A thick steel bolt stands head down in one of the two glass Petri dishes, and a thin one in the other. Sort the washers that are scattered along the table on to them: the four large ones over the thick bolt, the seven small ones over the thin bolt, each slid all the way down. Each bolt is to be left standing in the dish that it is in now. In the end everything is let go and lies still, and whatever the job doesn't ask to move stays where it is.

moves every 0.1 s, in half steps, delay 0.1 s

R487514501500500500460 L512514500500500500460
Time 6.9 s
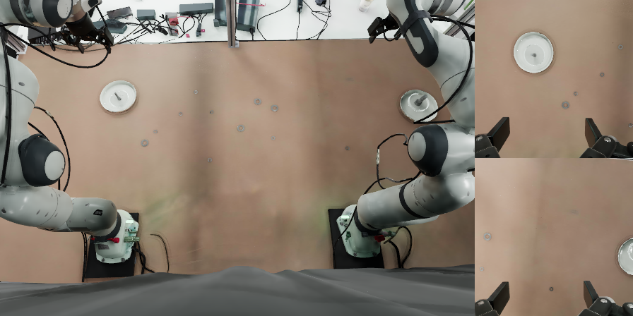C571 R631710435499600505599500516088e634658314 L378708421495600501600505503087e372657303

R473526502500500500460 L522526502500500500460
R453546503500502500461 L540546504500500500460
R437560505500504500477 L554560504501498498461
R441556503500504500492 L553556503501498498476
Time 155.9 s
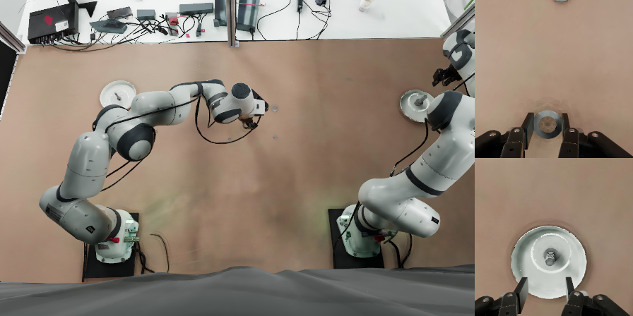C571 R731783439500600500600500504049e667683343 L510818406509599510569501428036e414700342

L419458493499484497490
L414458493499484497490
L410458492498482499490
L403458493498480499490
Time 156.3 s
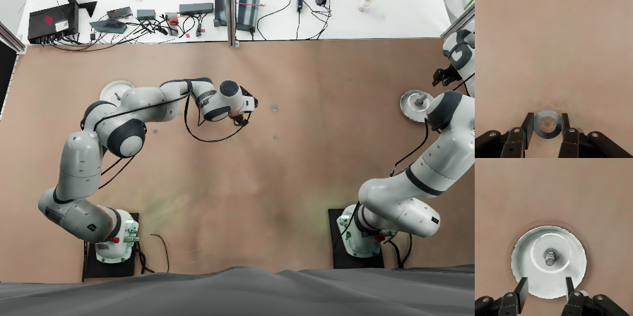C571 R731783439500600500600500504049e667683343 L500817409508599511572501431036e409695342

L424460489498482499490
L421458490499482497490
L415458491499482497490
L404458494499480497490
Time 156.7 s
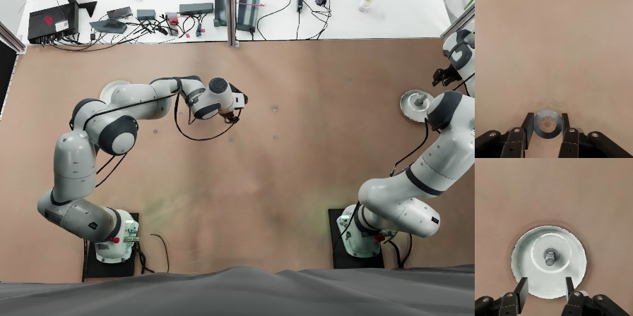C571 R731783439500600500600500504049e667683343 L488816412507599511577502436036e403689342

L424460489499482497490
L418460491499482497490
L415460491499482497490
L406460495499480497490
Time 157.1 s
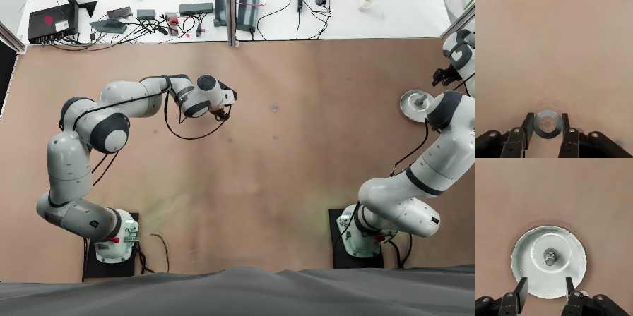C571 R731783439500600500600500504049e667683343 L478815415507599512580502440036e399686341

L425460490499484497490
L421460490499484497490
L418460491499484497490
L407462493499484497490
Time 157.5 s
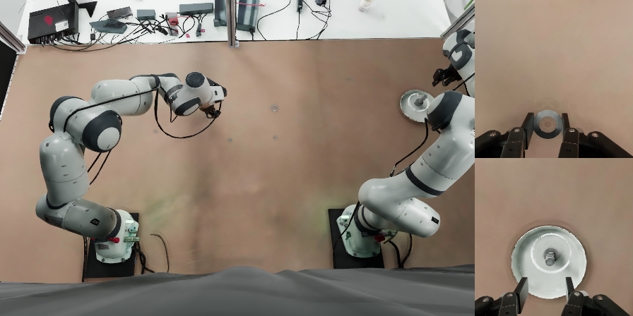C571 R731783439500600500600500504049e667683343 L467814418506599512584501446036e394683340

L425462490499486497490
L422462493499488497490
L419462493499486497490
L408462496501486498490
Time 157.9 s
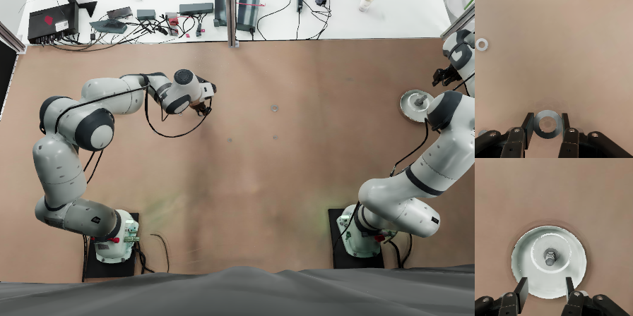C571 R731783439500600500600500504049e667683343 L456814420506599512588501452036e390680339

L428464490501488498490
L423462491501488498490
L421462490499488497490
L411462495499486497490
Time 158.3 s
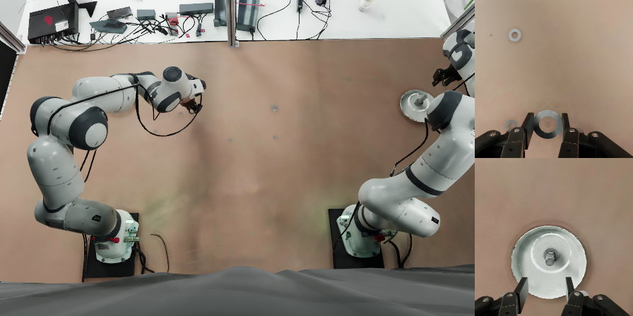C571 R731783439500600500600500504049e667683343 L445813423505599513590501457036e386678338

L429464493501490498490
L424464492501488498490
L423464491501488498490
L413462495501486498490
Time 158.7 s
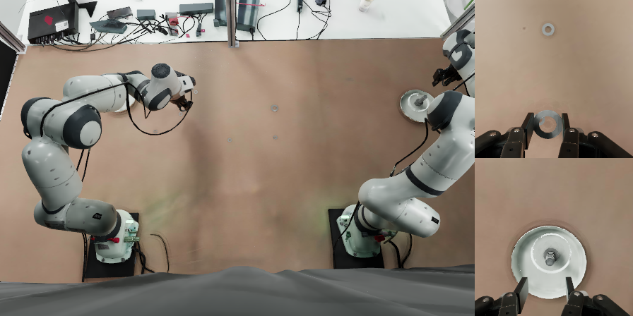C571 R731783439500600500600500504049e667683343 L433812426504599513592501462036e382676338

L432464492501488498490
L427464491501488498490
L424464492501488498490
L415464496501486498490
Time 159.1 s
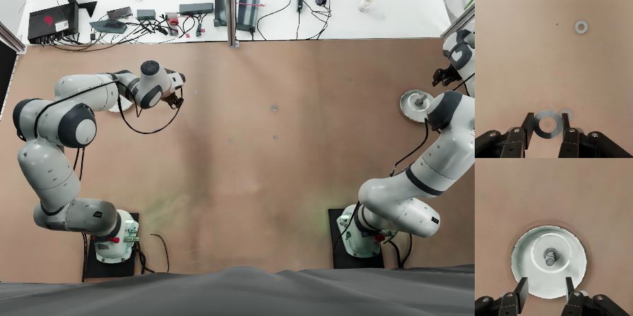C571 R731783439500600500600500504048e667683343 L421811429503599513595502468036e378675337

L433466490502488497490
L429464493502488497490
L426464493500488496490
L415464496499486497490
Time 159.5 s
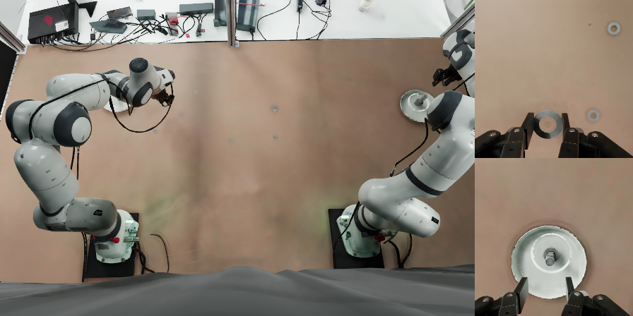C571 R731783439500600500600500504048e667683343 L411810432502599513596501473036e375674336

L434466491501488498490
L430466491501488498490
L430466491501488498490
L421464494501486498490
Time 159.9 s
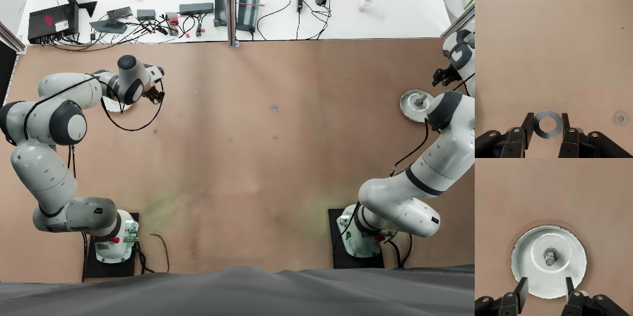C571 R731783439500600500600500504048e667683343 L398810435502599513598501479036e371674336

L437464491501488498490
L433464493501488498490
L431464496499488497490
L422464500499486497490
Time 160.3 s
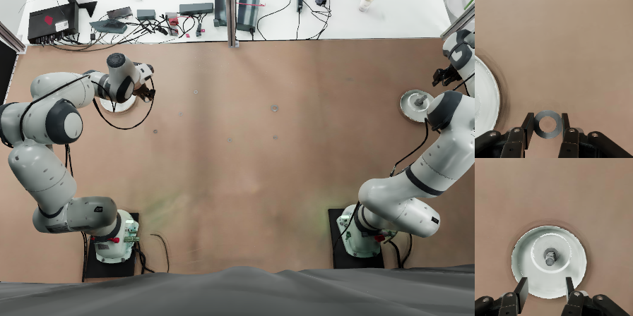C571 R731783439500600500600500504048e667683343 L388809437501599514599502484036e369673336

L440466497499488497490
L436466500499488497490
L433466500499488497490
L423466505499486497490
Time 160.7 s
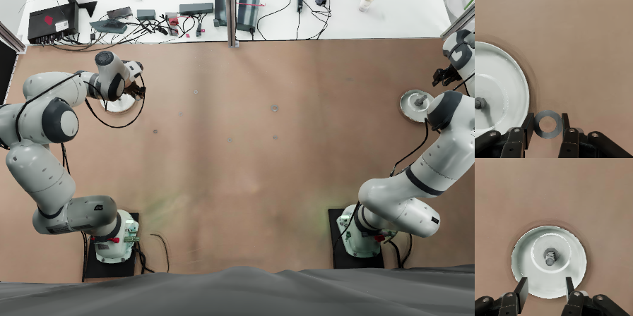C571 R731783439500600500600500504048e667683343 L377808439500599515599501490036e366673335

L442468501498488499490
L438470503497488498490
L437474505498488496490
L431476511498486496490
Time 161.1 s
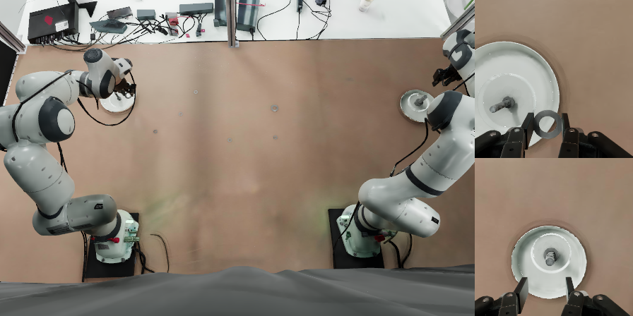C571 R731783439500600500600500504048e667683343 L366806441498599515600502495036e363673335

L445480508498488496490
L451490509498490496490
L463496510499492494490
L469500508499494494490
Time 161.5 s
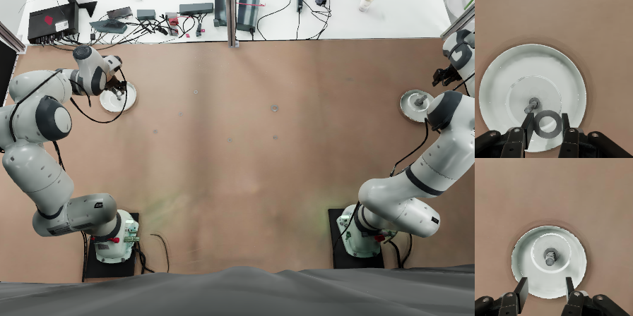C571 R731783439500600500600500504048e667683343 L355805443497599514600503501036e360674335

L471498508499494494490
L476496508499494494490
L487492506499496494490
L495494504499498494490
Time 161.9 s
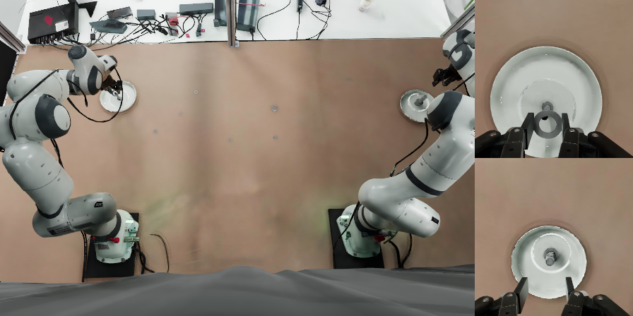C571 R731783439500600500600500504048e667683343 L350807444497599514600503503036e358676337

L500498500
L501502498
L501506498
L499506502
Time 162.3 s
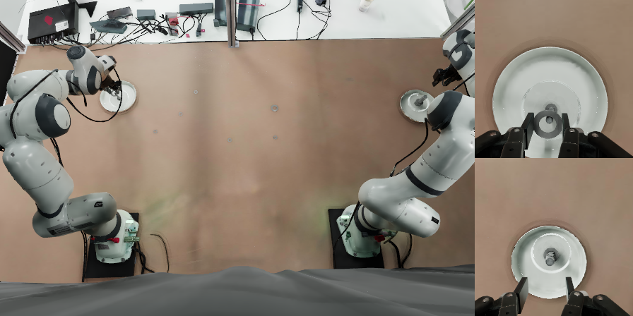C571 R731783439500600500600500504048e667683343 L348809444497599514600502503036e358677338

hold
L502494504
L505490503
L505486503
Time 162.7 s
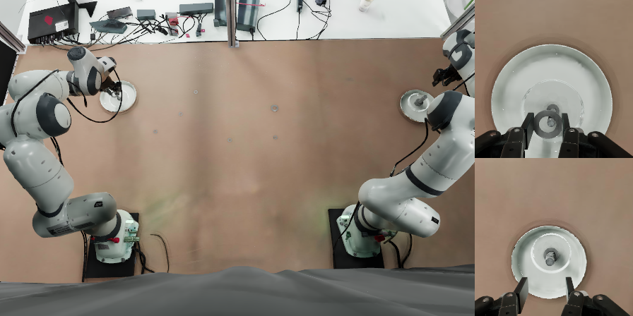C571 R731783439500600500600500504048e667683343 L348810444497599513600502503036e357678339

L506486502
L506486502
L504488500
L506488499
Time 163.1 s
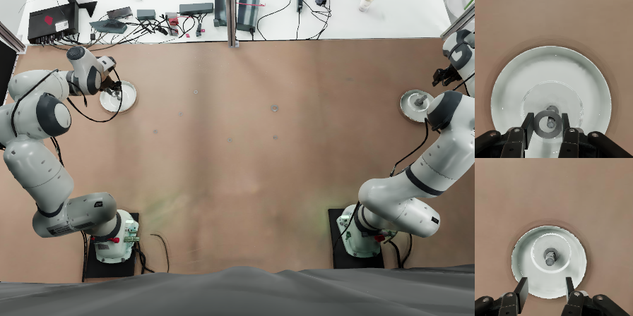C571 R731783439500600500600500504048e667683343 L348810445498599513600501504036e357678339

L505490496
L505492496
L505492496
L503492495
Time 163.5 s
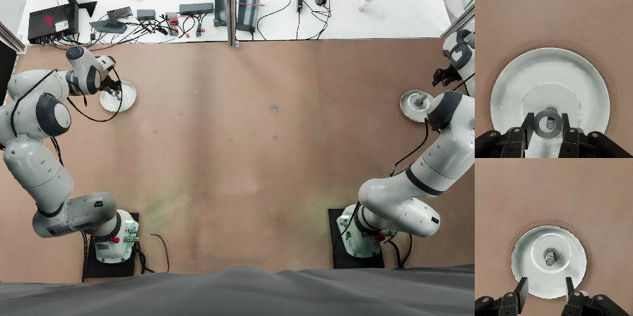C571 R731783439500600500600500504048e667683343 L348810445499599514600500504036e357678339

L502494494
L500496493
L501498491
L501500491
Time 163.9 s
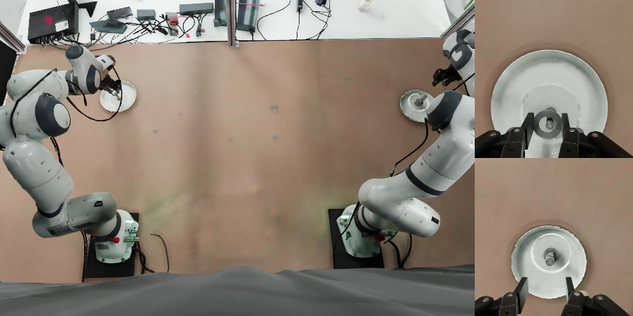C571 R731783439500600500600500504048e667683343 L348809446499599514600500504036e357677339

L501502491
L502500494
hold
hold
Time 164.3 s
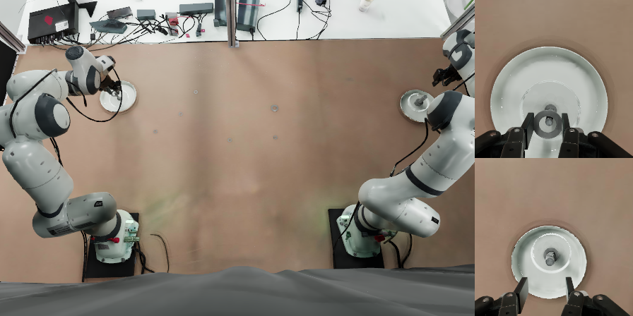C571 R731783439500600500600500504048e667683343 L348809444499599514600500504036e357677338

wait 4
R479504499 L499490502
R461506499 L499478502
R433512497 L504458498
R413516492 L509442494
R413512487 L510444492
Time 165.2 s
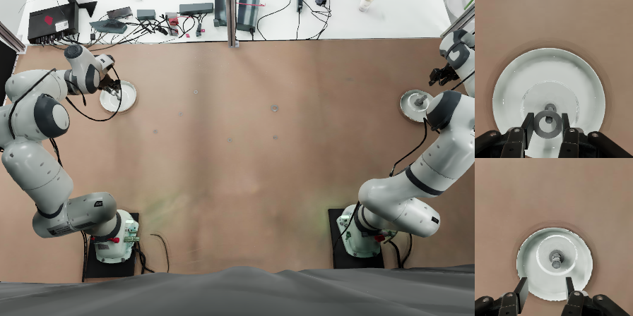C571 R725785441499600499600501505048e665682343 L349805445499599514600500504036e358675336

R408508481 L527456479
R405504475 L545472467
R400504472 L561484456
R424500470 L551490464
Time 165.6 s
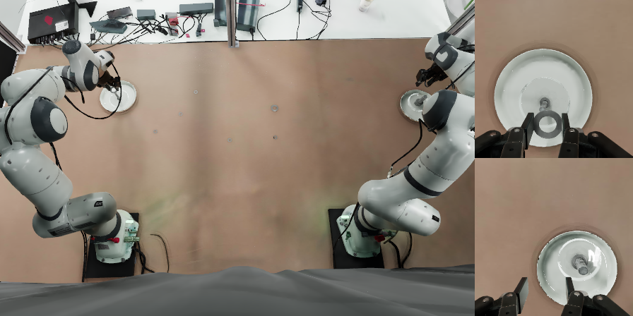C571 R713788442498600499600502505048e661680343 L353799442500599514600500502036e359672332

R424502470 L557496463497494501490
R421502471 L561500463499494502490
R411506472 L569504459499494502490
R427504473 L555504469499494502490
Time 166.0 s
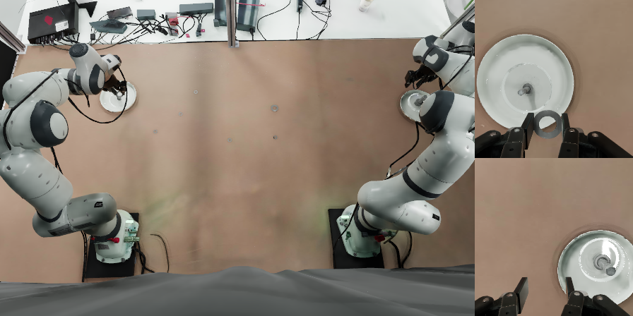C571 R700790441498600499600502505048e656676341 L363799435500599511600499502036e363669329

R425504473 L555502469501494503490
R423504472503502495500 L558502468501494503490
R414506471503502495500 L566504464502494504490
R430504472502502494500 L552502474502494504490
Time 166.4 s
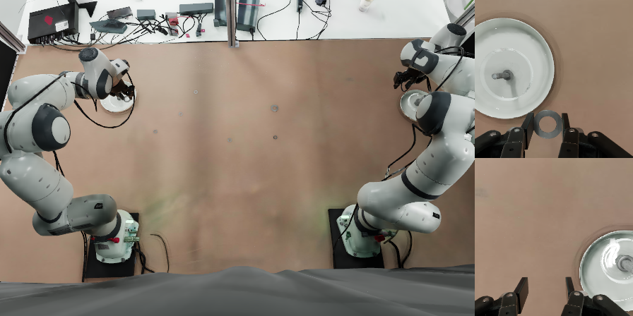C571 R688792441498600499600502505048e653674339 L372800430501600510600499502036e366667326

R427504470502502494500 L554502471502496504490
R423504472502502494500 L555502469502496504490
R416506472503502495500 L562504466502496504490
R433502474 L549502475504496505490
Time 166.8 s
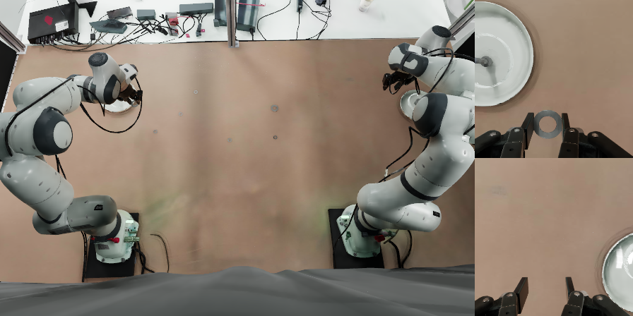C571 R676794440498600499600502505048e649672338 L381801424501600508600499502036e368666324

R430502472503502495500 L553502472504496505490
R427504473503502495500 L554502471504496505490
R416506472503502495500 L562502466504496505490
R433504474503502495500 L548500476504498505490
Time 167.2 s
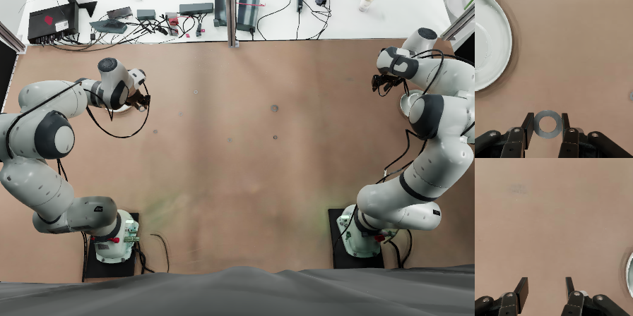C571 R667795440498600499600502505048e646671338 L389802419502600507600498503036e371665322

R432504473503502495500 L551500476504498505490
R429504474503502495500 L553500472504498505490
R420504473503502495500 L563502469503496507490
R436502474503502495500 L550500477504498505490
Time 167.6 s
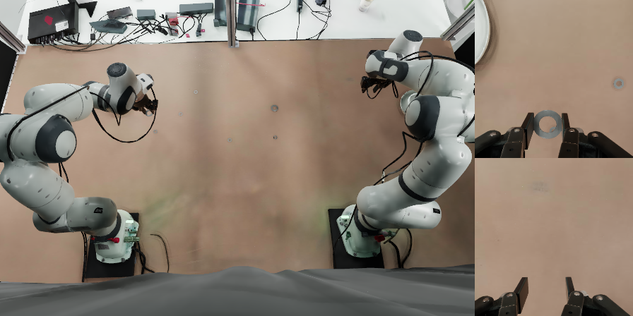C571 R655798439498600498600502505048e643670338 L398803413502600506600498503036e373664321

R433502474503502495500 L553500477506498506490
R431504475503502495500 L556500476506498506490
R422506474503502495500 L563502469504496505490
R438502475503502495500 L552500478504498505490
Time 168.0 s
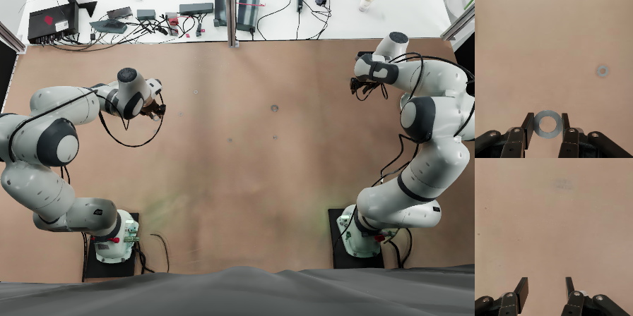C571 R643799438498600498600502505048e640670338 L406805408501600505600499503036e375663320

R435504475503502495500 L556498476504498505490
R432506476505502496500 L556500476504498505490
R422508477505502496500 L564500470504498505490
R440506478505502496500 L550500477507498504490
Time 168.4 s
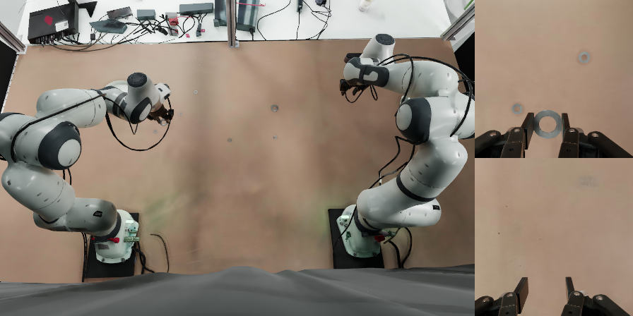C571 R630801437498600498600502505048e636670338 L416806402501600504600499503036e378663319

R436508478503502495500 L554500475507498504490
R434510481503502495500 L557500474505498503490
R422514481505502496500 L566500471505498503490
R439514485505502496500 L553498479505498503490
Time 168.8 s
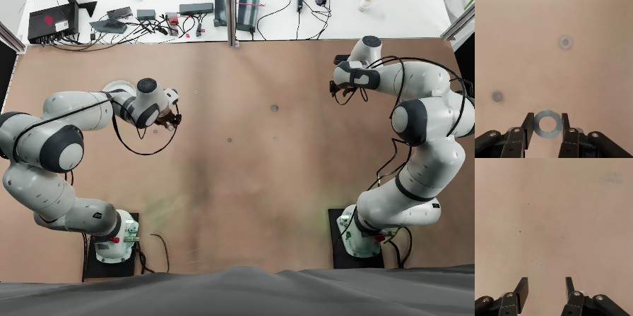C571 R620802436498600498600502504048e633670338 L424807397501600503600499503036e380663318

R436518485 L556500479505498503490
R433520486 L560502477504498505490
R422522488 L568506472504496505490
R440520490 L556504479504498505490
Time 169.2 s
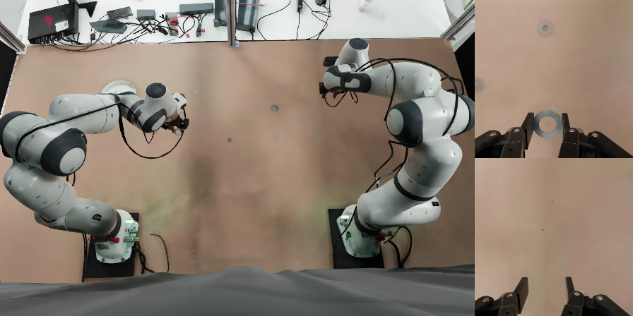C571 R607804435499600498600501504048e629671339 L434807391501600503600499503036e383663317

R435520494 L560508477
R433518497 L563510476
R420520499 L570514471502496504490
R437516502 L558514480
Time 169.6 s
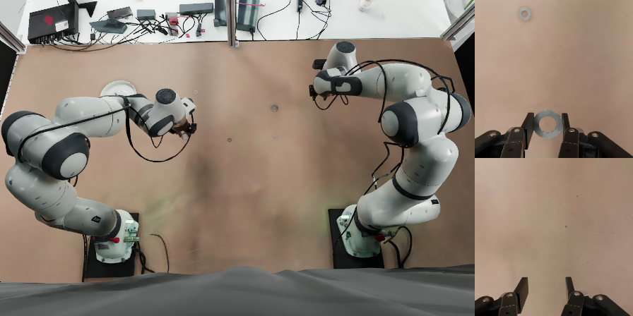C571 R598806433499600498600501504048e626672340 L441807386500600503600499503036e385663316

R432518502 L563518479
R430520503 L568520479501498503490
R418522502 L579522477
R435518501 L568520486
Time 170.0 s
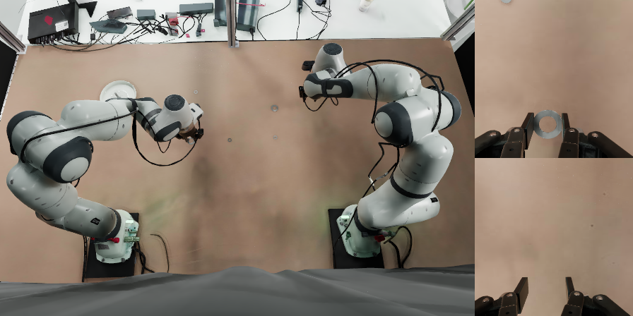C571 R585808433499600498600501504048e622674342 L450808379500600503600500503036e388663315

R431520501 L573522485499498502490
R428520501 L578524486
R418520502 L586526481
R437518502 L574524488
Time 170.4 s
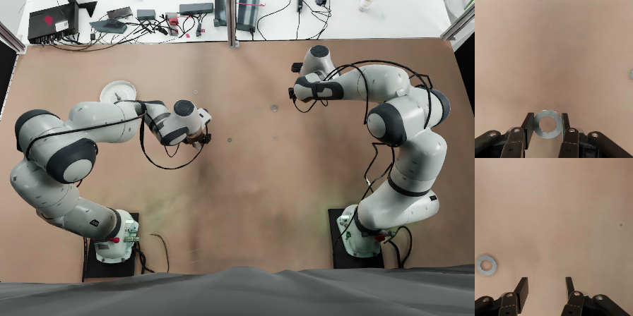C571 R575810432499600499600501504048e618677344 L457809374500600502600499503036e390664316

R432520502 L575530486501498503490
R431524501 L575536486498498503490
R423526501 L579540484
R439522499 L569538489
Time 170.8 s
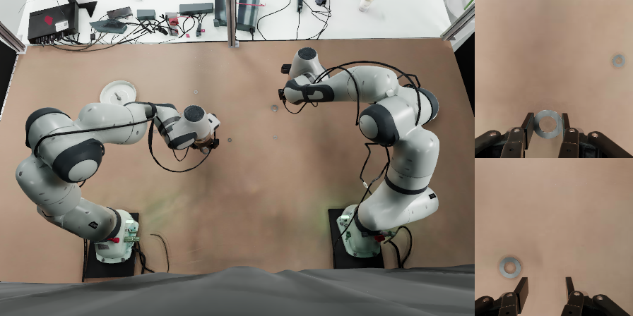C571 R564812432499600499600501504048e614680346 L466811369500600500600500503036e394666318

R445528501 L560546495
R457528501 L548548502
R463528502 L542550508
R467526500 L538548510
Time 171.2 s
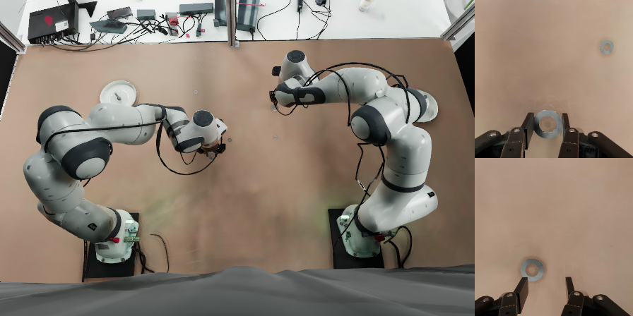C571 R554816432499600499600502504048e609684348 L472815364500600498600500502036e398669321

R471524501 L536544514
R483516501 L533536516
R492516502 L528534520506496499490
R497516501 L525534521506496499490
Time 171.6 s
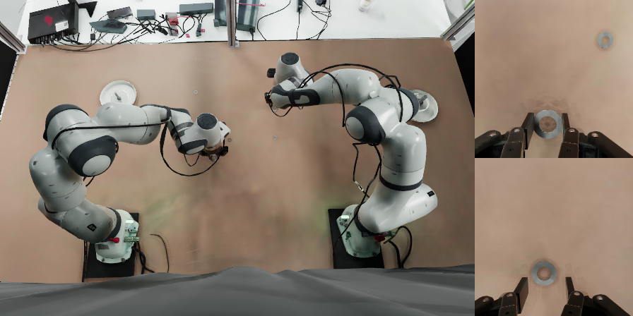C571 R550819431498600499600502504048e607687350 L474819363499600497600501503036e400672323

R499518502 L522536521507498500490
R499520502 L522538521506498502490
R497522501 L523538520506498502490
R497520501 L523534520506498499490
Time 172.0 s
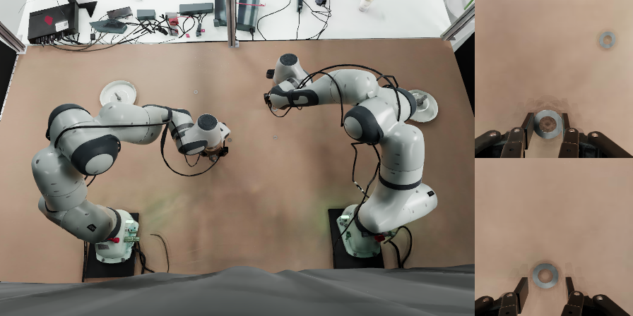C571 R549821431499600498600501504048e606689350 L474821363499600498600501503036e401673325

R499514502 L523530520506496499490
R500508504 L522526521506496499490
R501504506 L520522520507498500490
R501502506 L520520520507498500490
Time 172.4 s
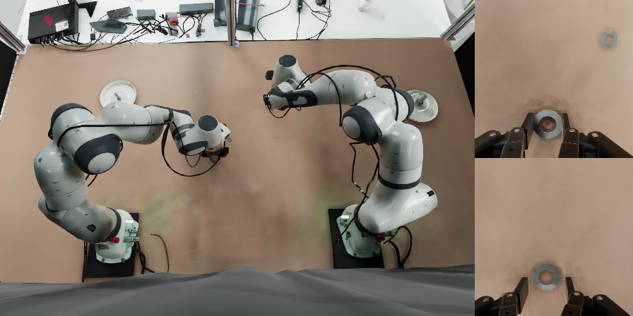C571 R549823431499600498600501504048e606690351 L474822363499600497600501503036e402674325

R501502503 L520520520507498500490
L518520516
L514516511
R504502498 L507510507
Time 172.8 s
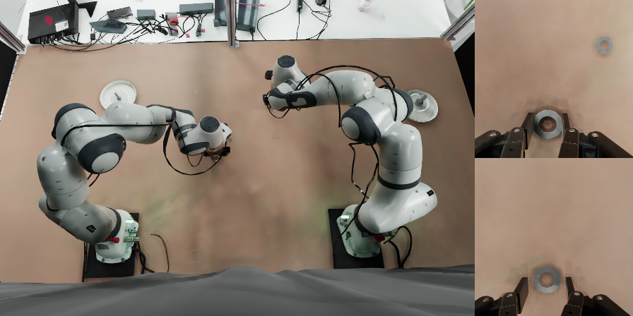C571 R549823432500600500600500504048e605690351 L476824365499600500600501503036e403675326

R504502498 L502502504
R504502498 L499496502
R502500497 L496494500
R502500497 L496494500
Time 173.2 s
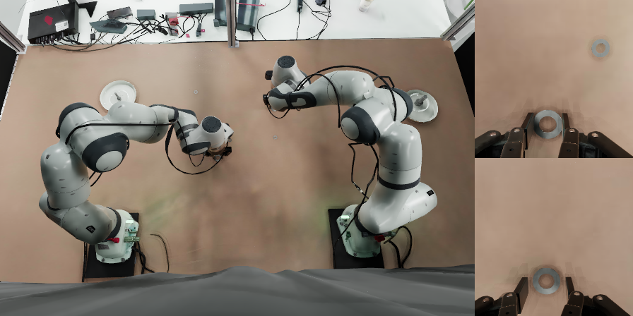C571 R549823432500600500600500504048e605690351 L478826366499600500600501504036e404677327

R502500497 L495494497
R502500497 L495494497
L495494497
L495494497
L495494497
R501496498 L495494497
R501496498 L495492497
R501496498 L495488497
R501496498 L495488497500500500514
R501496498 L497490498499500502512
R501496498 L497492498499500502512
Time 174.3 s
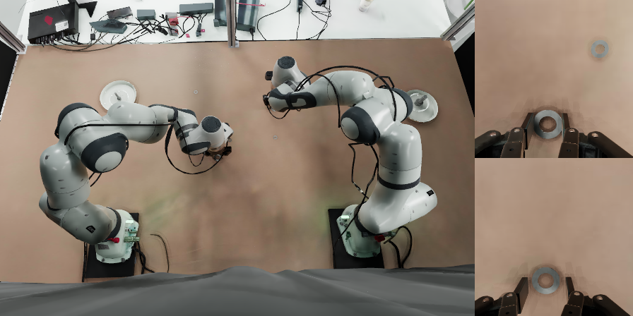C571 R549823432500600500600500504048e605690351 L477824366500600501600500504045e404676327

R501496498 L496496495
R501496498 L496480495
L498462496
L511446519
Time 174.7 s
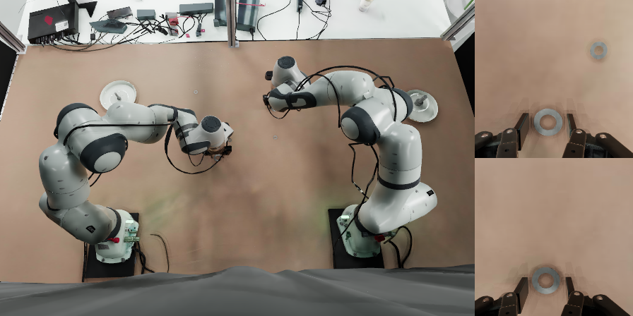C571 R549823432500600500600500504048e605690351 L477824367499600501600501504048e404675326

L526434541
L541448562496498500483
L554468575494500498483
L560490574492502497484
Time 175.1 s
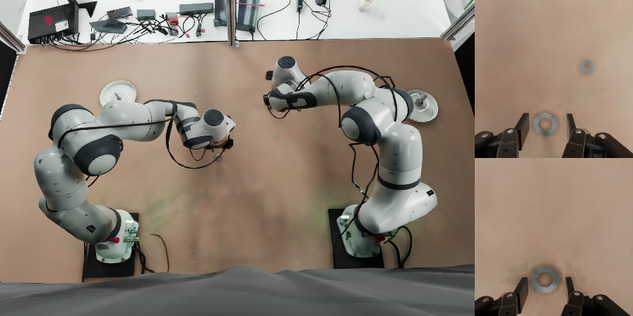C571 R549823432500600500600500503048e605689350 L479815373498600504600502505039e402673325

L552510552489502498500
L549534543488502497500
L545548538488502497500
L541552536488504497500
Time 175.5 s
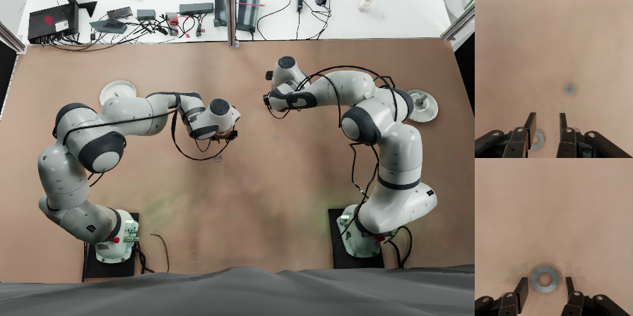C571 R549823431500600500600500504048e605689350 L484811381498600505600502505031e404676327

L538548536489504498500
L534542531489504498500
L528540523491504499500
L524540515491504499500
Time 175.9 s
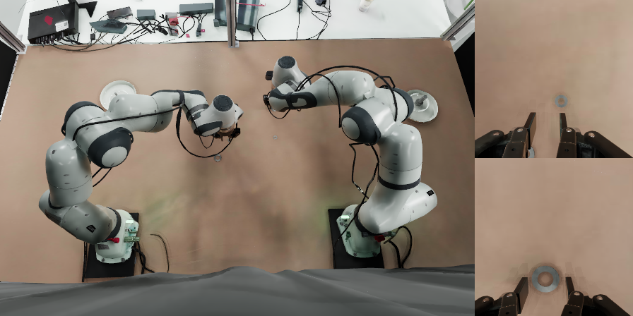C571 R549823431500600500600500504048e605689351 L488815385499600504600501505031e406681331

L520540510491504499500
L518542509494504498500
L518542509494504498500
L518538509494504498500
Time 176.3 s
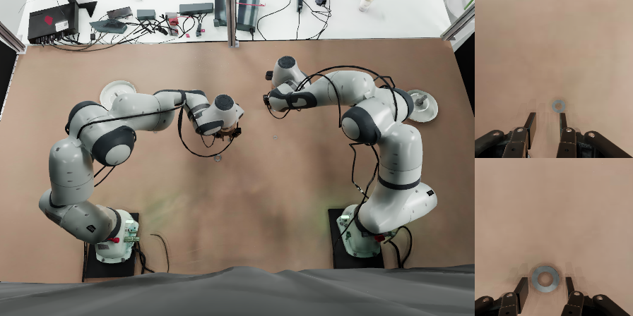C571 R549823431500600500600500503048e605689351 L488818386498600502600501506031e407683333

L519532507494504498500
L521528508497504498500
L519524507497504498500
L519524507497504498500
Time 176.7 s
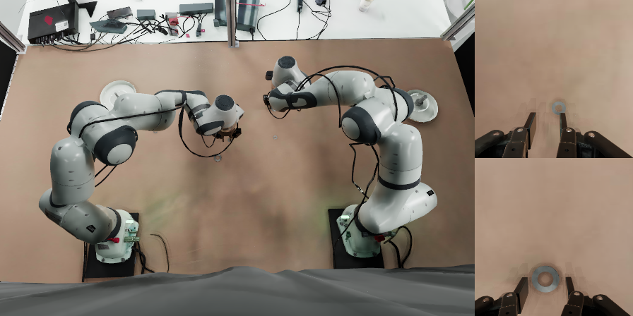C571 R549823431500600500600500504048e605689351 L488819386498600502600502506031e407684334

L519524507497504498500
L516522508497504498500
L512518503
L509510501
